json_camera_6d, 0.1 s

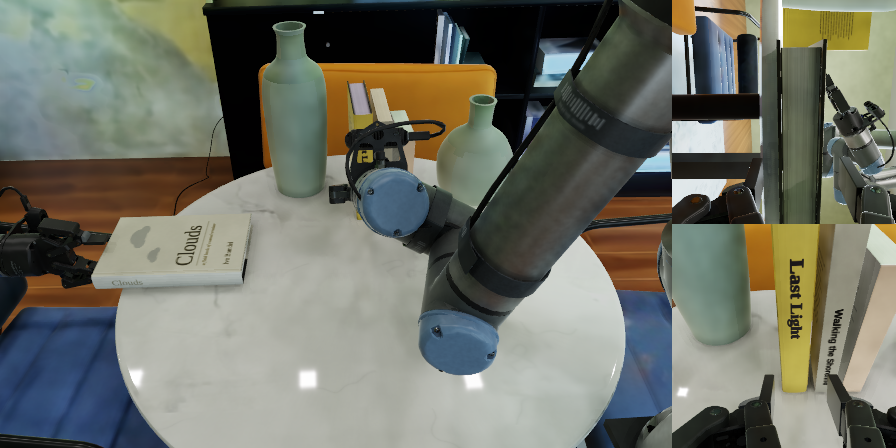R 56 -57 909, -3 -12 99, 100 -5 2, 38. L -398 51 951, 100 -3 -2, -3 -81 -59, 53. Camera 616, -3 -80 -60
{"right": {"position": [0.056, -0.057, 0.909], "rotation": [-0.049, -0.992, -0.118, 0.998, -0.052, 0.021], "gripper": 0.038}, "left": {"position": [-0.398, 0.051, 0.951], "rotation": [0.000, -0.591, 0.807, -0.033, -0.806, -0.590], "gripper": 0.053}}

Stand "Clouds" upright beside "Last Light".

{"right": {"position": [0.056, -0.052, 0.884], "rotation": [-0.052, -0.992, -0.117, 0.998, -0.055, 0.023], "gripper": 0.060}, "left": {"position": [-0.378, 0.049, 0.950], "rotation": [0.002, -0.594, 0.805, -0.031, -0.804, -0.593], "gripper": 0.054}}
